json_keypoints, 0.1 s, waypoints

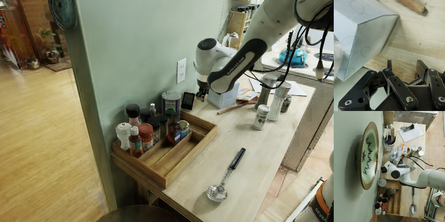R 642 -147 75, 26 -37 -89, -29 85 -44, 50. Camera 22 550 590, 67 -50 -56, -59 -81 2
{"arm": {"points": [610.3, -102.0, 181.9, 651.9, -176.1, 90.4, 632.1, -117.0, 59.8]}}

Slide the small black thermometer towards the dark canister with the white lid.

{"arm": {"points": [628.9, -108.3, 206.3, 680.5, -153.1, 101.8, 652.1, -92.3, 84.6]}}
